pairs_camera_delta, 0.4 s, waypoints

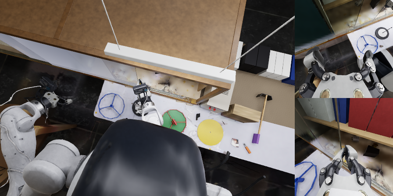R -44 -100 916, -29 -91 30, 96 -29 5, 0. L -414 -40 833, 48 -52 70, 79 61 -9, 120. Camera 1027, 0 -18 -98

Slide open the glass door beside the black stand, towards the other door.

R: position x=-46 y=-11 z=+1 rotation rx=-0.1 ry=-0.9 rz=-3.2
